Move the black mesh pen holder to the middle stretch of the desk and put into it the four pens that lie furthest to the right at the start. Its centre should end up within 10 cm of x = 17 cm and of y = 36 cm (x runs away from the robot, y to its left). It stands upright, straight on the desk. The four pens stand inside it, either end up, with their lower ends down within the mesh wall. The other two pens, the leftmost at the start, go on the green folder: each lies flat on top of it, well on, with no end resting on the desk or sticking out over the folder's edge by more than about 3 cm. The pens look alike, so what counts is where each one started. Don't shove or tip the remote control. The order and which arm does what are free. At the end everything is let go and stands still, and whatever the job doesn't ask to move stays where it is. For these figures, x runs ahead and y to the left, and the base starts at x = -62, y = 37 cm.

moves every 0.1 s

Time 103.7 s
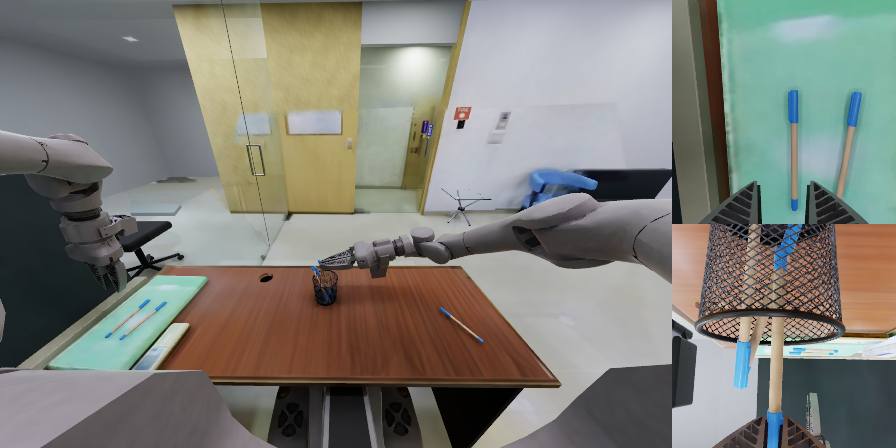C528 R486611382403525501498497400007e599550313 L332611360475597501596525490028e393496299 E500527

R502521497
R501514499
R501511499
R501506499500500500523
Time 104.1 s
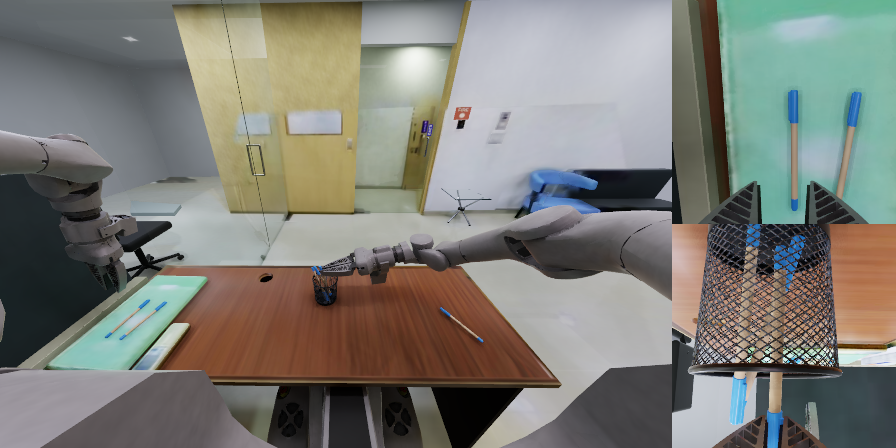C528 R487617382403526501498496400011e596554312 L332611360475597501596525490028e393496299 E500527

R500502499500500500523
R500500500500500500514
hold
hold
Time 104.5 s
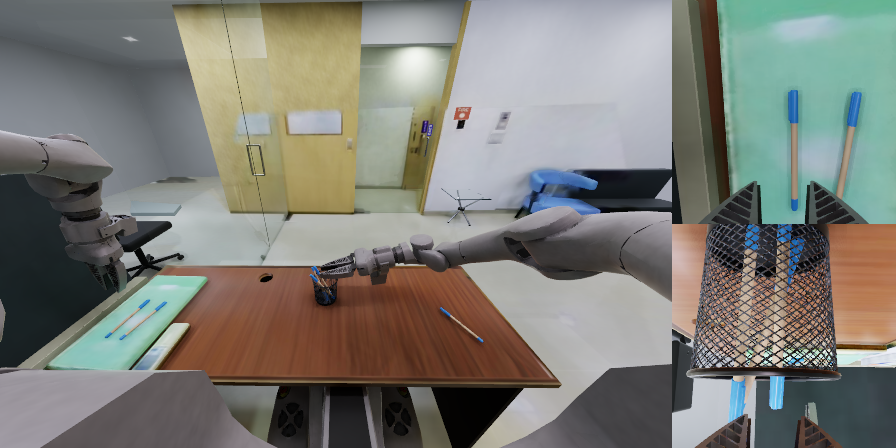C528 R487617382403525501498496400028e597554312 L332611360475597501596525490028e393496299 E500527

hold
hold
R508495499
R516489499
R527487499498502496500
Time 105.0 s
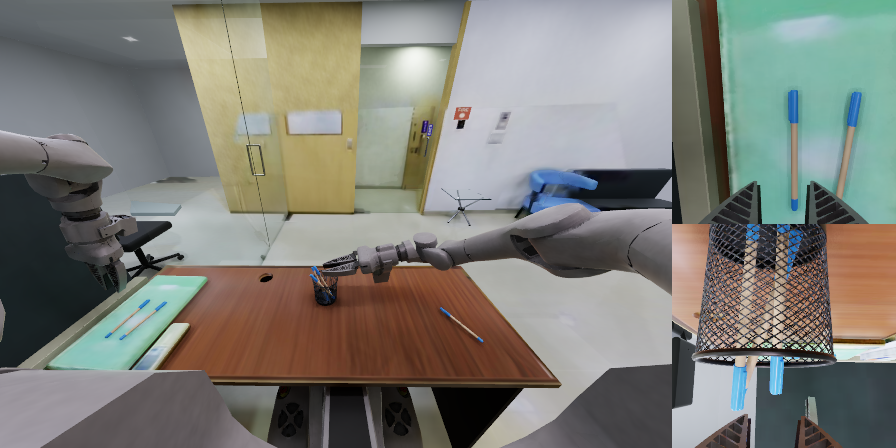C528 R490614381403525501498496400028e600551311 L332611360475597501596525490028e393496299 E500527

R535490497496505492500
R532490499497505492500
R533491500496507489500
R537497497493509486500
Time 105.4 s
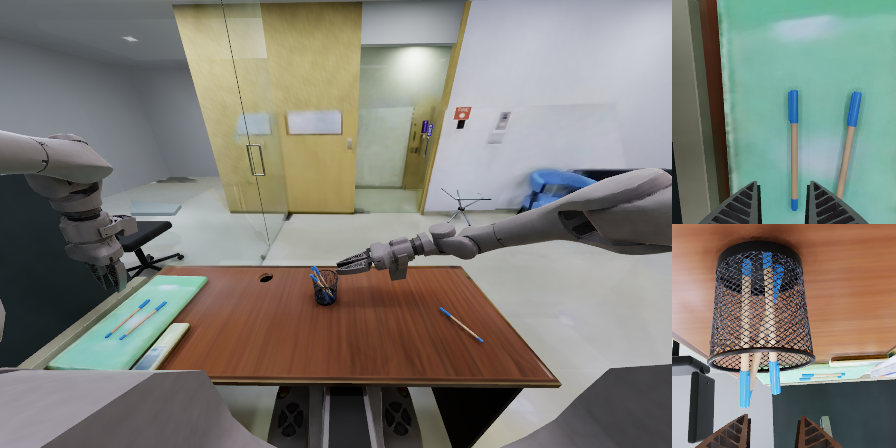C528 R503612380408538507488489401028e611537306 L332611360475597501596525490028e393496299 E500527

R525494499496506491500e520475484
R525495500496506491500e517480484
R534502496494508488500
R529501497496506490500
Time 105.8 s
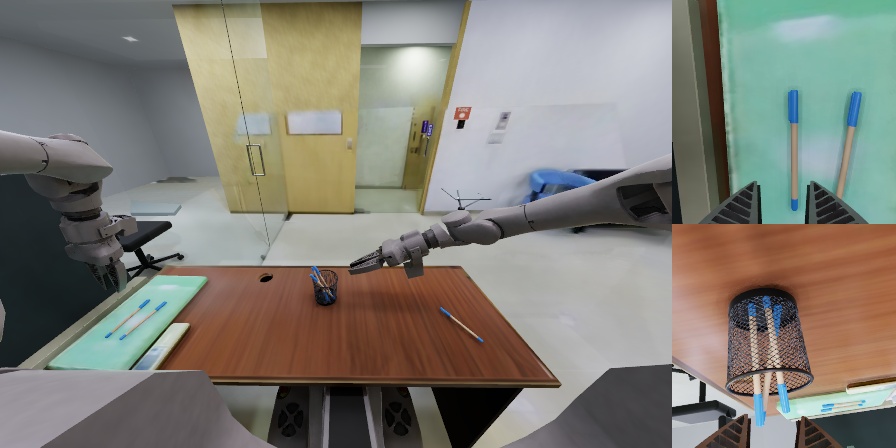C528 R513611379415551512477484404028e619527299 L332611360475597501596525490028e393496299 E500527

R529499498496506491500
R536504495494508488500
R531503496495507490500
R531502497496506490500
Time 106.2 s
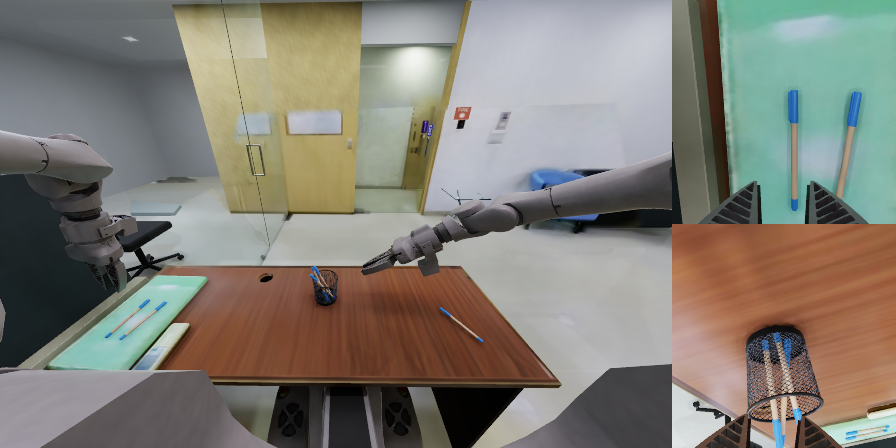C528 R524612377423562516466481408028e622520294 L332611360475597501596525490028e393496299 E500527

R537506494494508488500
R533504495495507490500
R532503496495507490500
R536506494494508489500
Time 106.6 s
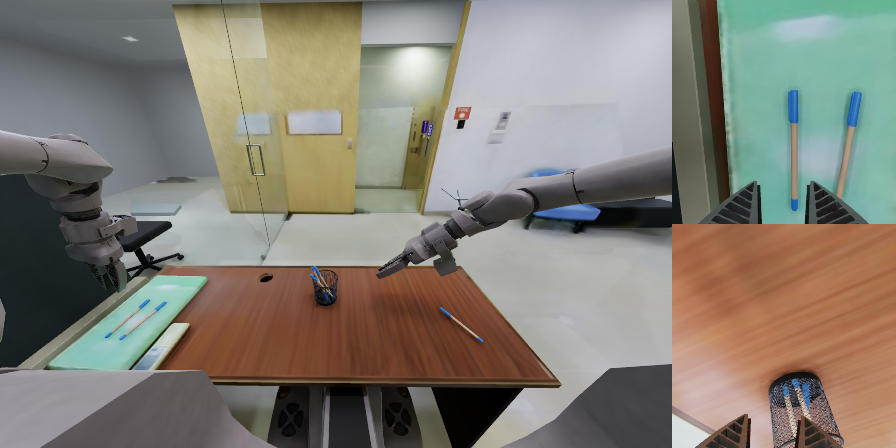C528 R538614375435574518454480414028e624515290 L332611360475597501596525490028e393496299 E500527

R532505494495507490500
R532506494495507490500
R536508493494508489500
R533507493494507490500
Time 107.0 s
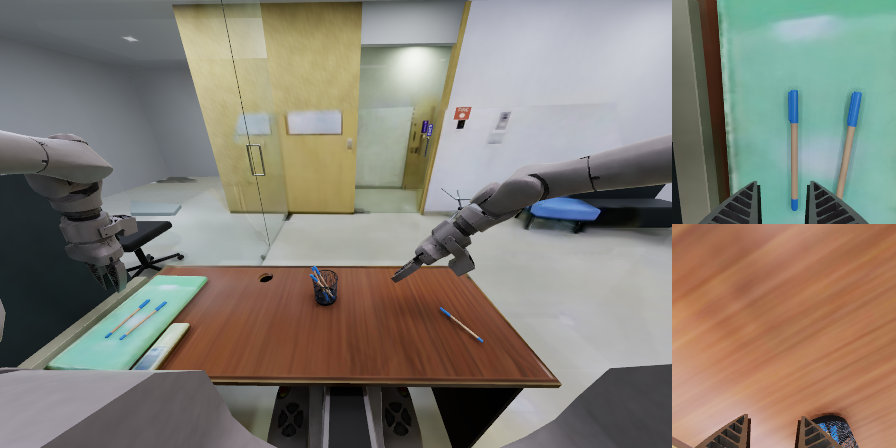C528 R550617372448583518442481421028e625511288 L332611360475597501596525490028e393496299 E500527

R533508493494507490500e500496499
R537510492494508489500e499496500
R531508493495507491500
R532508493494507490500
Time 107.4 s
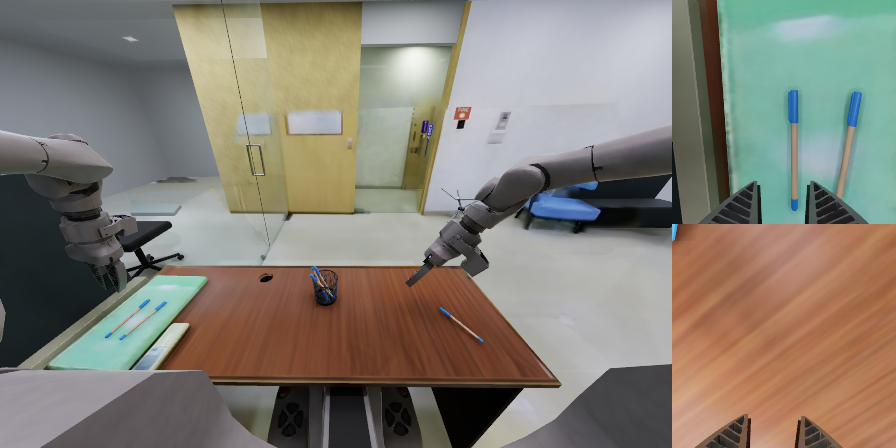C528 R562620370461591516433483428028e624508288 L332611360475597501596525490028e393496299 E500527

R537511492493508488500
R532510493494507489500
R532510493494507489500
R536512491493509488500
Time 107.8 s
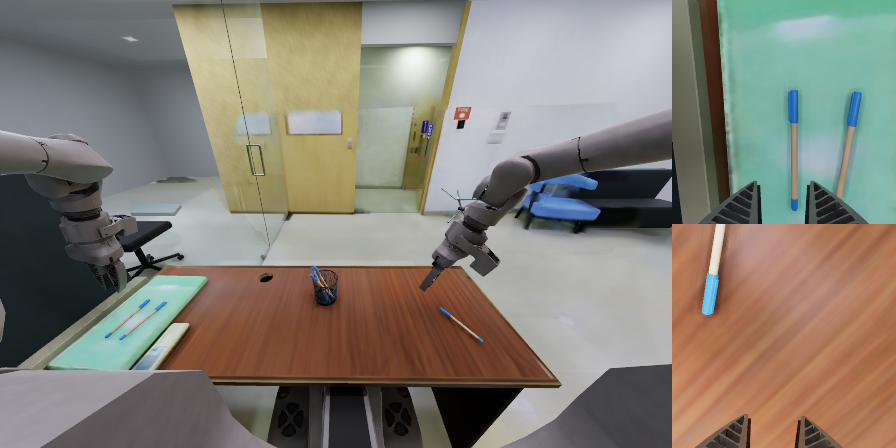C528 R575623368476596511423488438028e621505292 L332611360475597501596525490028e393496299 E500527

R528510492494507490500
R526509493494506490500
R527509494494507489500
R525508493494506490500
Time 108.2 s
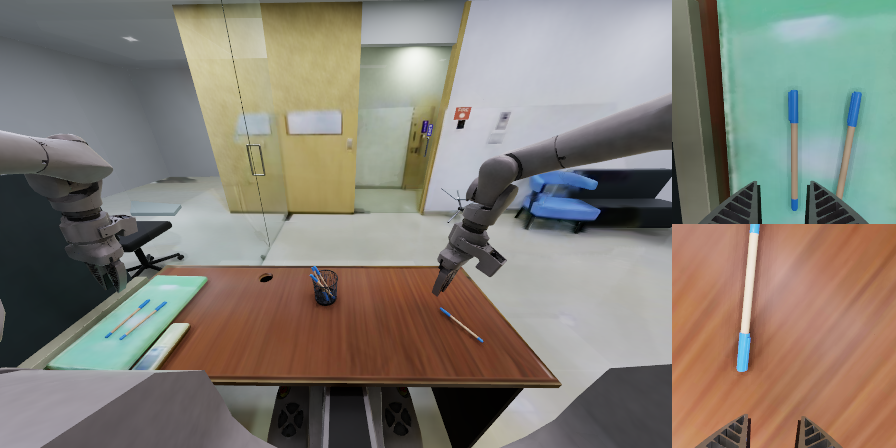C528 R585627366490599505416495446028e617504298 L332611360475597501596525490028e393496299 E500527

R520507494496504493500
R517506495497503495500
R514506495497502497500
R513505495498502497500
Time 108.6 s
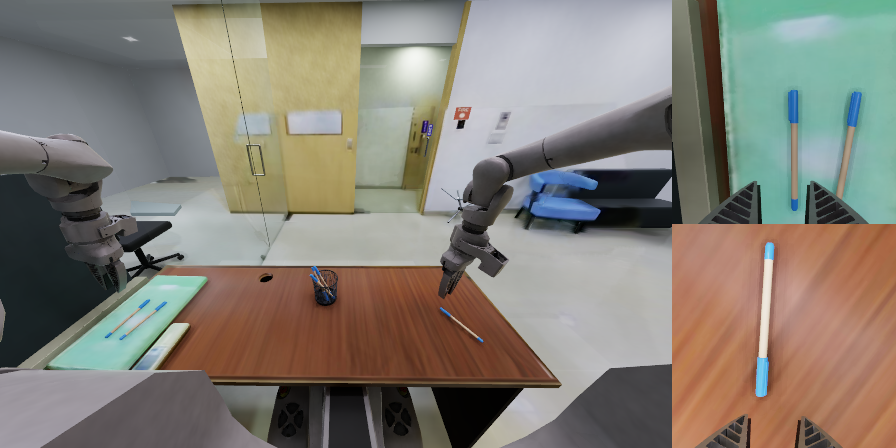C528 R590628365496600503414498450028e615504300 L332611360475597501596525490028e393496299 E500527

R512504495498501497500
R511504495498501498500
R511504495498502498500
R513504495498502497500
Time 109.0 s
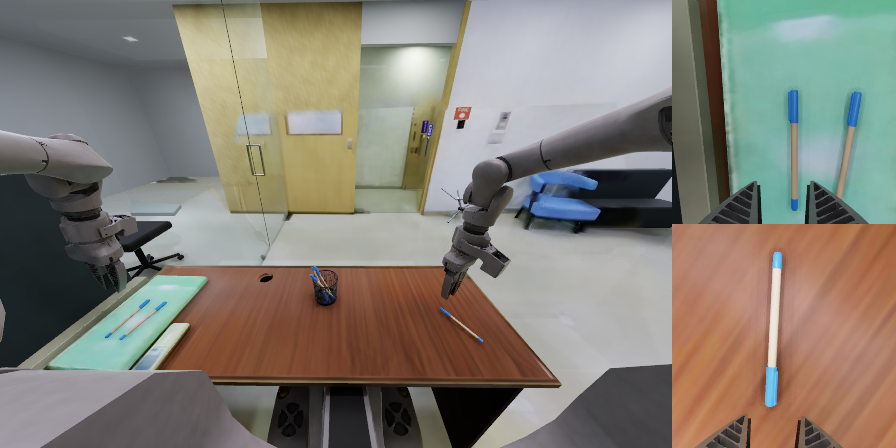C528 R592629365498600501413499451028e615504301 L332611360475597501596525490028e393496299 E500527

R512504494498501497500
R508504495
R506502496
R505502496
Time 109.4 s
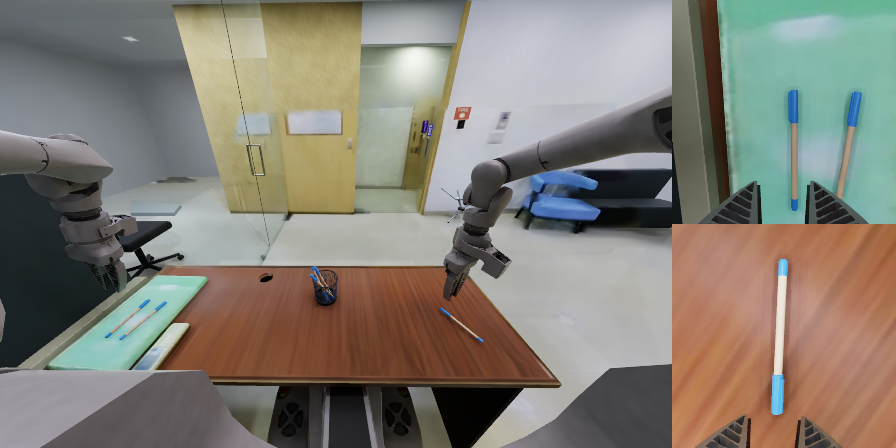C528 R594630364499600501413500451028e614505302 L332611360475597501596525490028e393496299 E500527

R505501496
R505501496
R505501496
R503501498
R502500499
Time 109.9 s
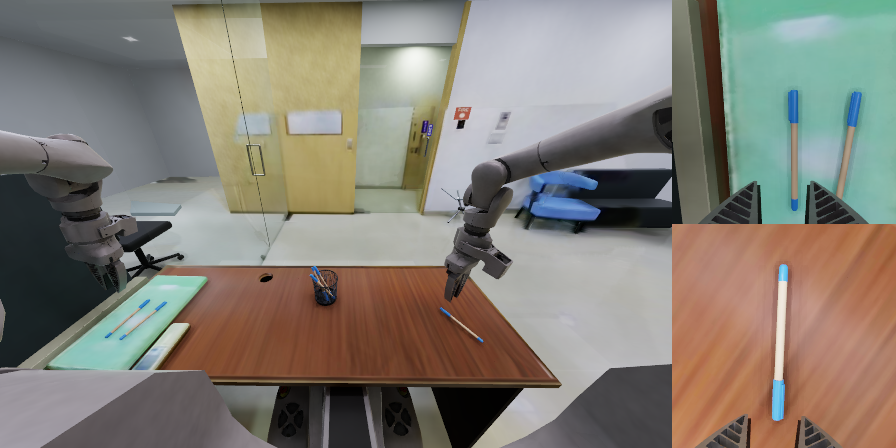C528 R594630363500600500412500452028e615505301 L332611360475597501596525490028e393496299 E500527

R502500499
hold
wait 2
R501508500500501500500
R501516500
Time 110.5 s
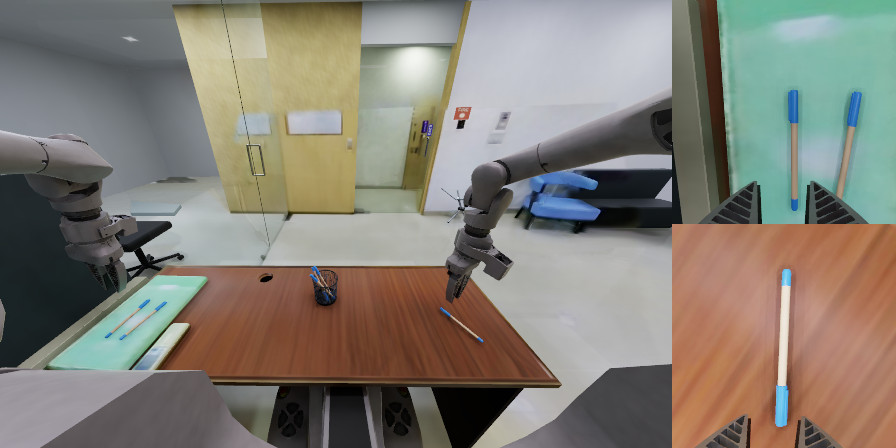C528 R596632363501600499412500452028e615506302 L332611360475597501596525490028e393496299 E500527

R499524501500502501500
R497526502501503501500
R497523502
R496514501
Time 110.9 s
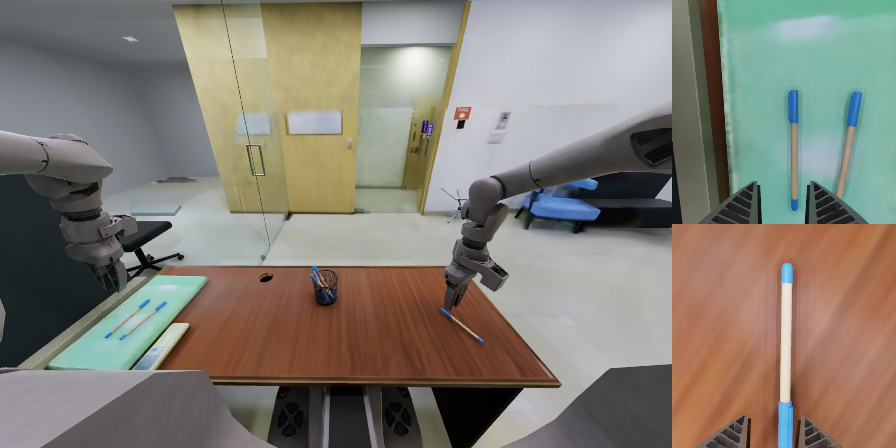C528 R597641362501600499411501454028e615510303 L332611360475597501596525490028e393496299 E500527

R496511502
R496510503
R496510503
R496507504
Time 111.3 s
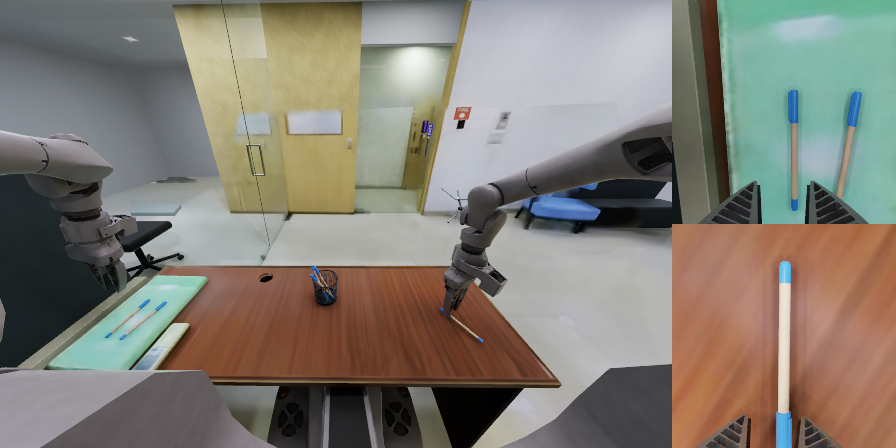C528 R597645362501600499411500455028e614512304 L332611360475597501596525490028e393496299 E500527

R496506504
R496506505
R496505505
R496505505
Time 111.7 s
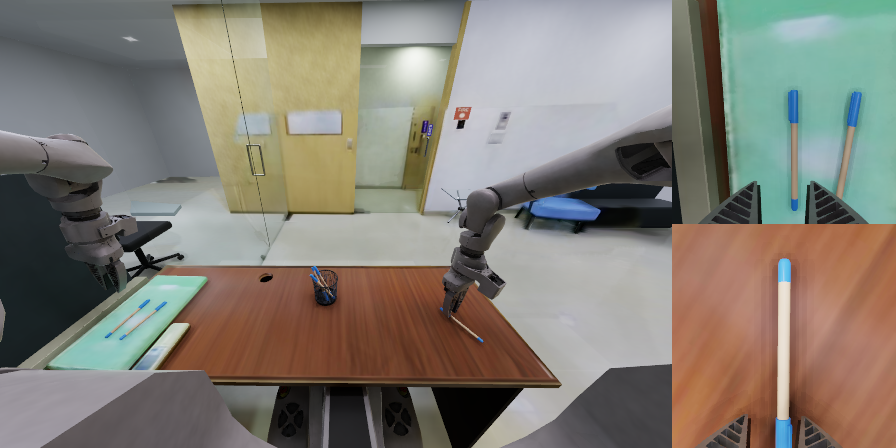C528 R597647362501600499411500455028e614513304 L332611360475597501596525490028e393496299 E500527

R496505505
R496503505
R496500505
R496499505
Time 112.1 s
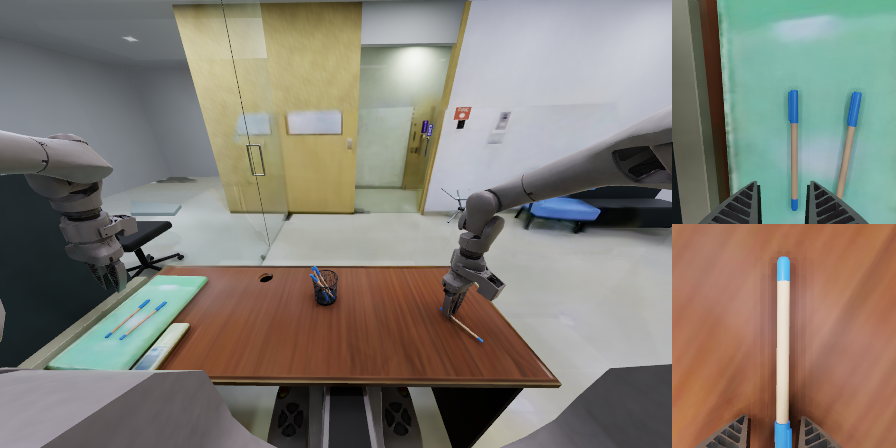C528 R597648362501600499411500455028e614514304 L332611360475597501596525490028e393496299 E500527

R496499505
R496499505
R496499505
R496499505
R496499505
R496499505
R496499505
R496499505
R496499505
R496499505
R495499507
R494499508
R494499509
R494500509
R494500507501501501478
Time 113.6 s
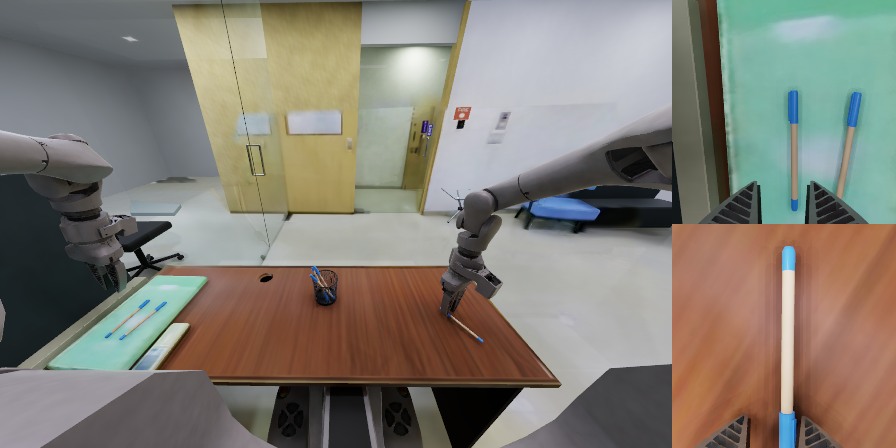C528 R596648364501600499411501455022e613514305 L332611360475597501596525490028e393496299 E500527

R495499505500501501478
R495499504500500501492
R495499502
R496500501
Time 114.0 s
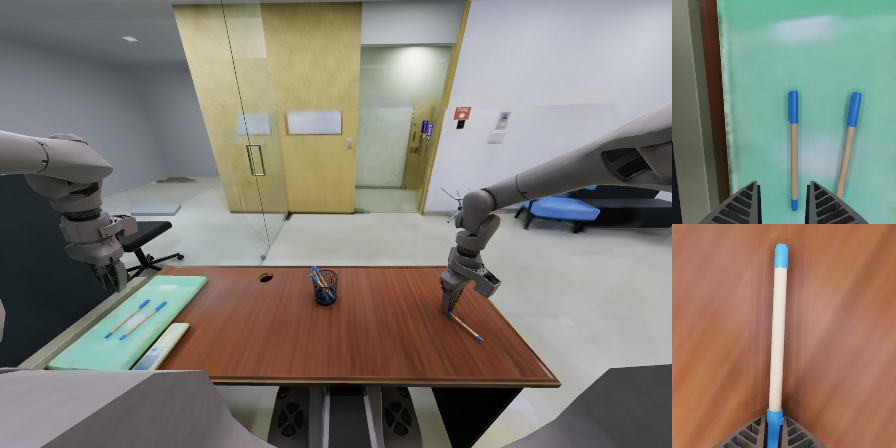C528 R596648365500600499411500455007e612514306 L332611360475597501596525490028e393496299 E500527

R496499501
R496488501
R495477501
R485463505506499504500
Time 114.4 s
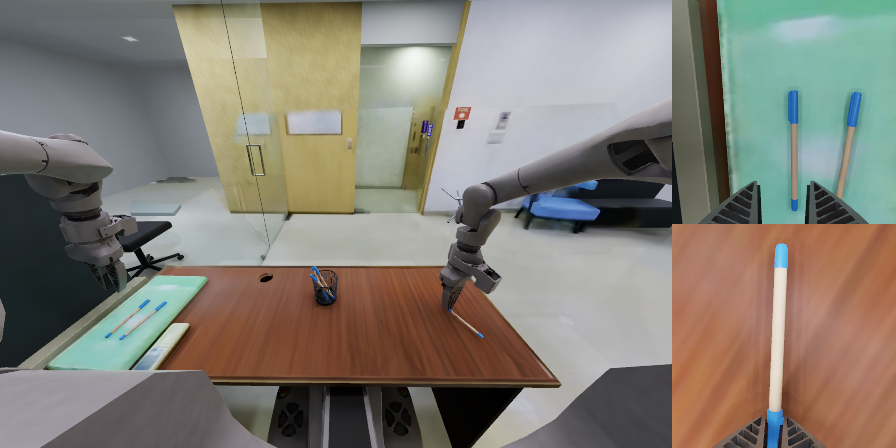C528 R594643364500600500411500454007e614512304 L332611360475597501596525490028e393496299 E500527

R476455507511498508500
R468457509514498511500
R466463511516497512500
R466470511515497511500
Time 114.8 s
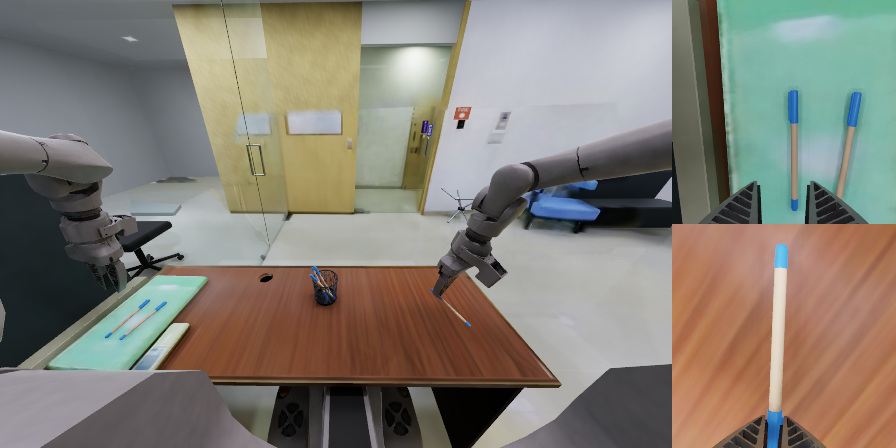C528 R581628366486597517413496450007e623508290 L332611360475597501596525490028e393496299 E500527

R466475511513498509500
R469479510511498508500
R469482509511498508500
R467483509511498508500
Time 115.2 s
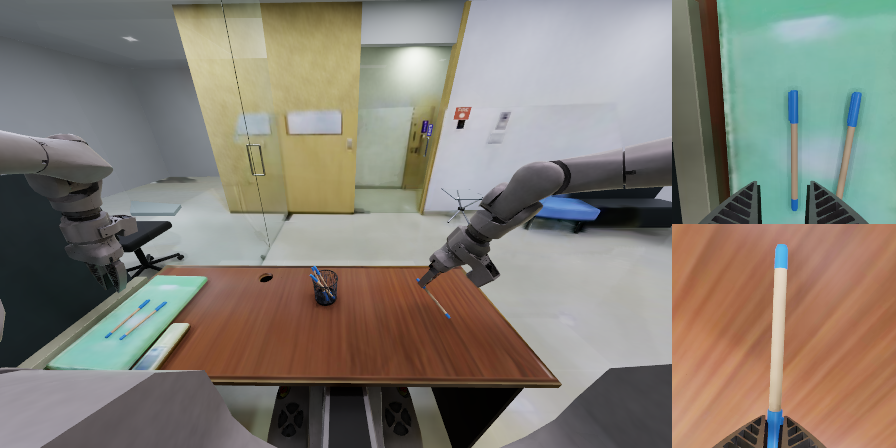C528 R568620370475592531415495447007e628511280 L332611360475597501596525490028e393496299 E500527

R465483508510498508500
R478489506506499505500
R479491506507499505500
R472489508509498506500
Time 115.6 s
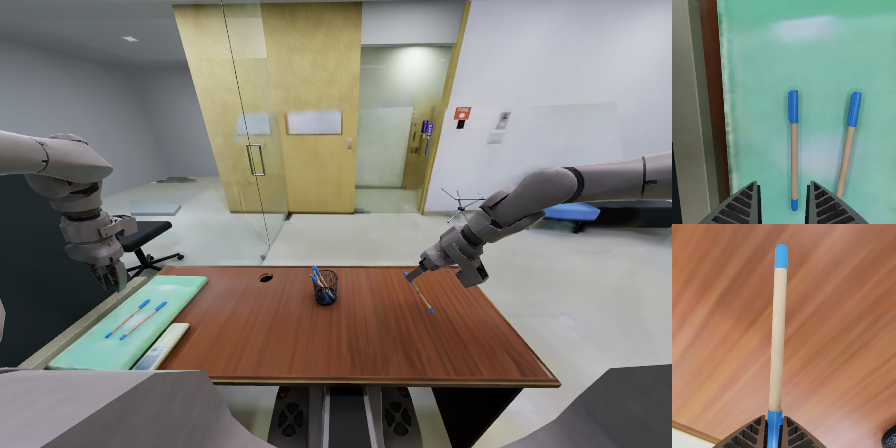C528 R558616372467585540417494444007e630515275 L332611360475597501596525490028e393496299 E500527

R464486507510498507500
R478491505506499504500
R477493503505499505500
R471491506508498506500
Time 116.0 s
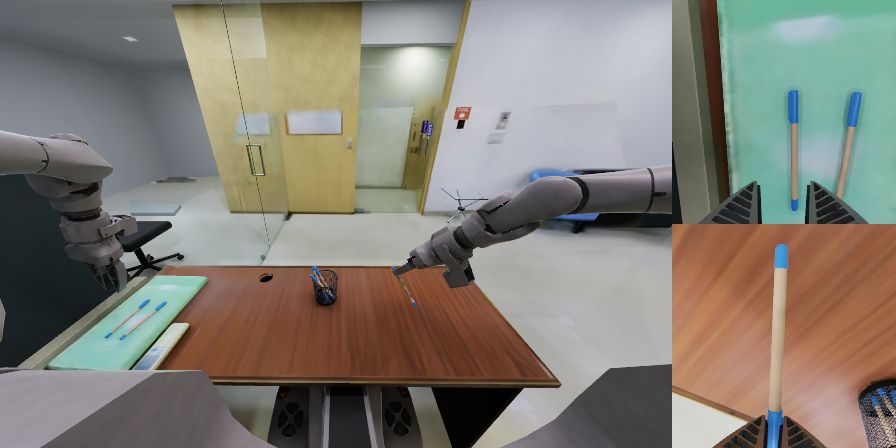C528 R547611375460578548419494442007e630518273 L332611360475597501596525490028e393496299 E500527

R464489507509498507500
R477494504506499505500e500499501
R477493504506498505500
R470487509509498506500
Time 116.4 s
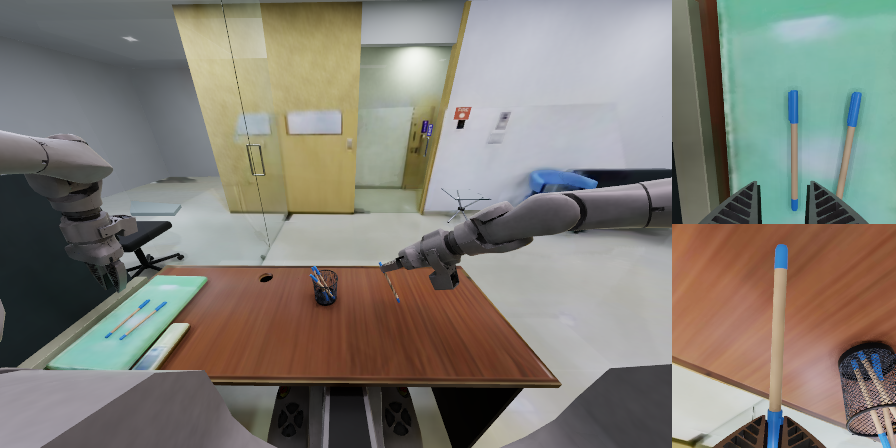C528 R536608377453570554421494439007e630520273 L332611360475597501596525490028e393496299 E500527

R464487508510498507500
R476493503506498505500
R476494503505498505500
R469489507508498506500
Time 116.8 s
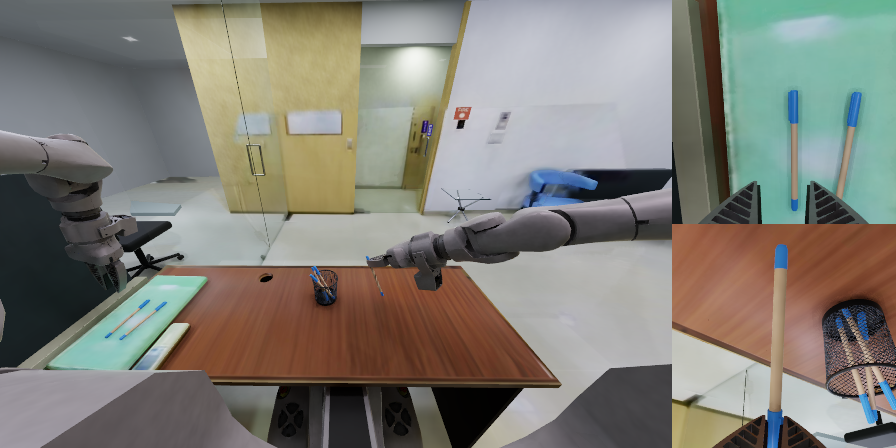C528 R525604380447560560422495437007e630521276 L332611360475597501596525490028e393496299 E500527

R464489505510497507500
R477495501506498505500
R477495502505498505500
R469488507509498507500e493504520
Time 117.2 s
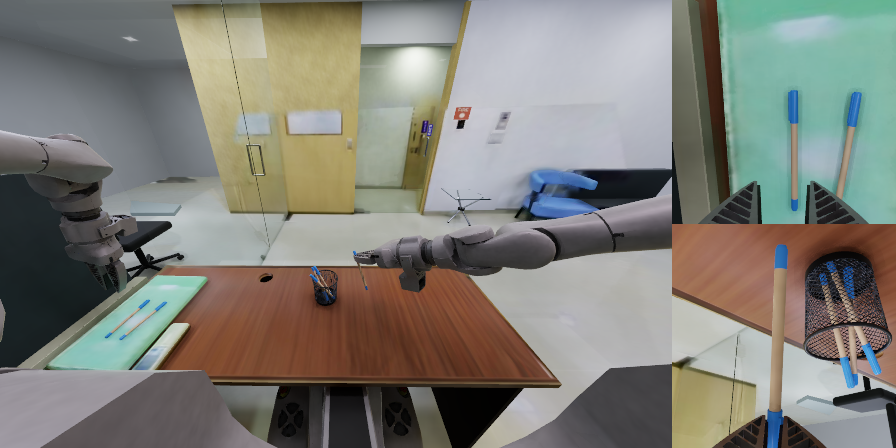C528 R515600382441549564425496434007e628523281 L332611360475597501596525490028e393496299 E500527

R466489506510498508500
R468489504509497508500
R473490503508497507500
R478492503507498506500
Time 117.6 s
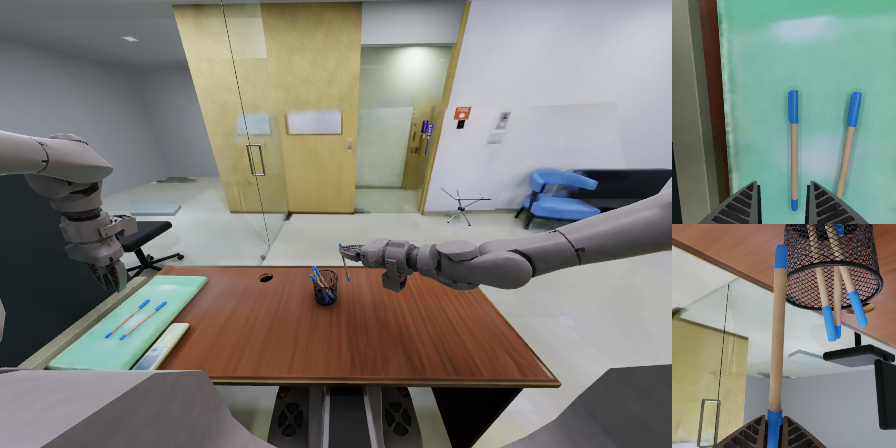C528 R503595385435534568427498431007e625526289 L332611360475597501596525490028e393496299 E500527

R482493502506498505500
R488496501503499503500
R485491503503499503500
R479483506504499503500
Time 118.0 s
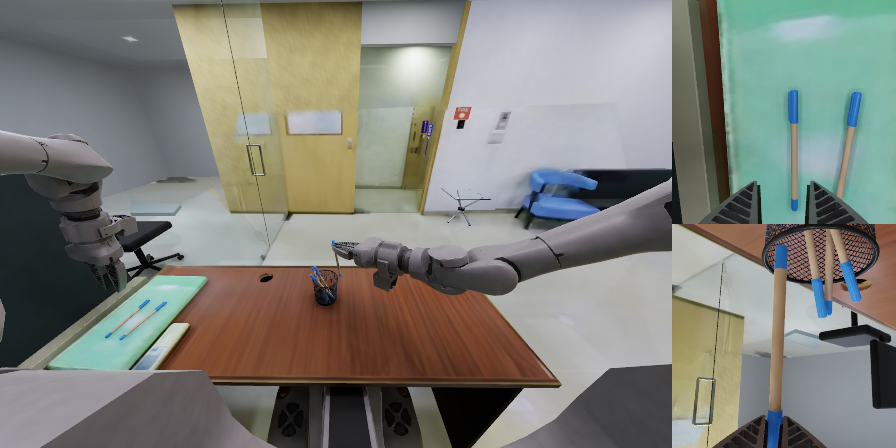C528 R497592386433527569428498430007e623529293 L332611360475597501596525490028e393496299 E500527

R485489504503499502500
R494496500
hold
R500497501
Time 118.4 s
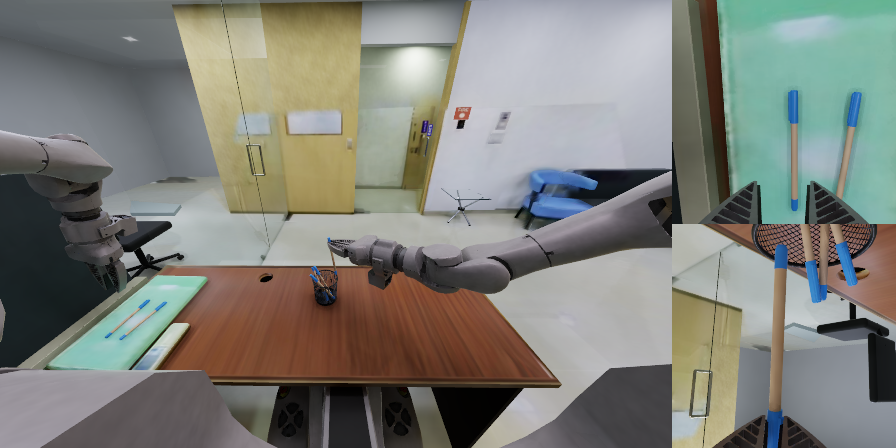C528 R494591387432526569429499430007e621529296 L332611360475597501596525490028e393496299 E500527

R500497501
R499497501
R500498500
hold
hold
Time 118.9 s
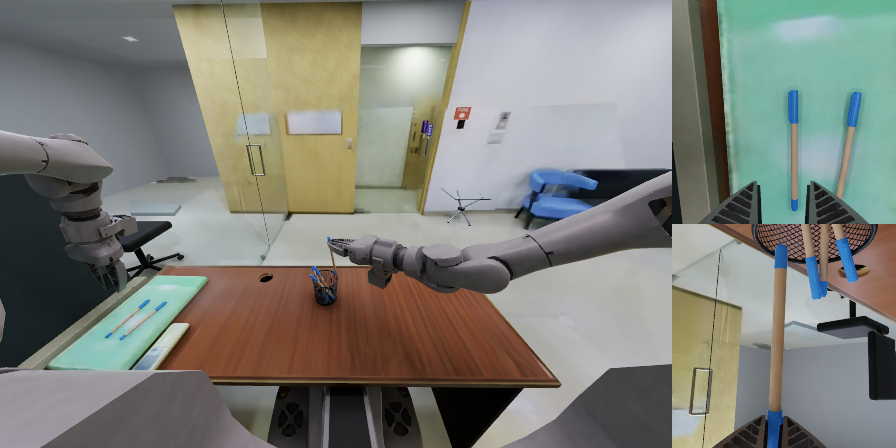C528 R494590387432525569429499430007e621529296 L332611360475597501596525490028e393496299 E500527

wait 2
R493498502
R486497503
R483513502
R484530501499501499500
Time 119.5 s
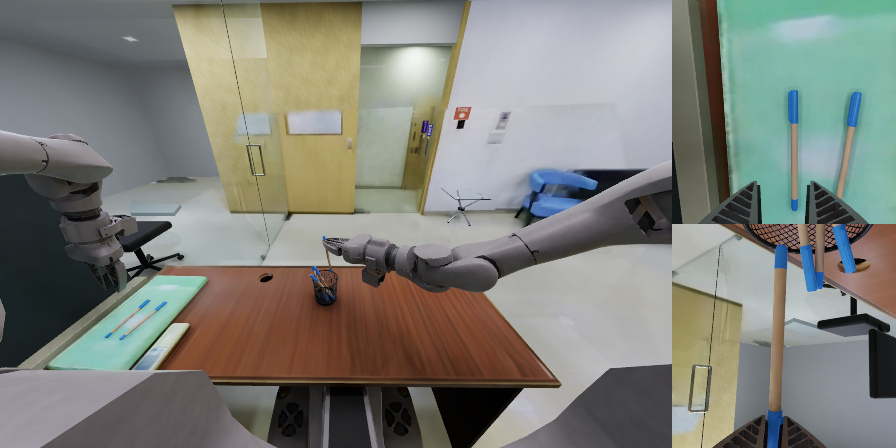C528 R490592389432524569428499430007e618531300 L332611360475597501596525490028e393496299 E500527

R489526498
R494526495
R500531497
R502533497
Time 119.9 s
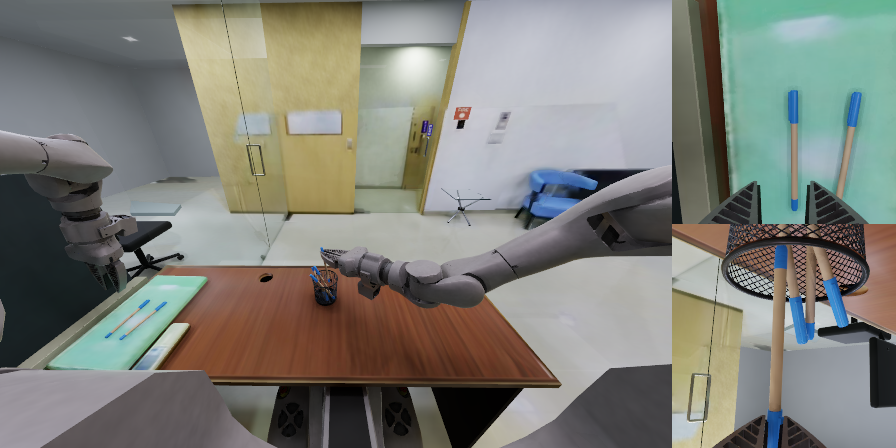C528 R488603388432525569428500430007e614537303 L332611360475597501596525490028e393496299 E500527

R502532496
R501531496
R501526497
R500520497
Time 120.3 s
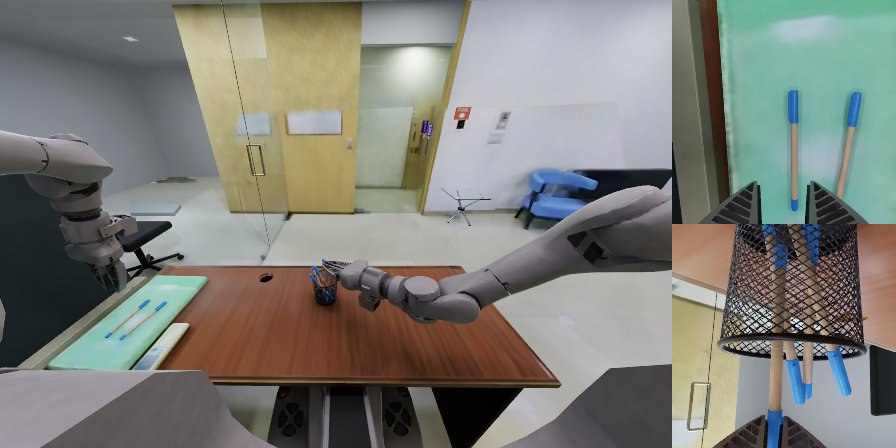C528 R489613387433526569428499430007e612543303 L332611360475597501596525490028e393496299 E500527

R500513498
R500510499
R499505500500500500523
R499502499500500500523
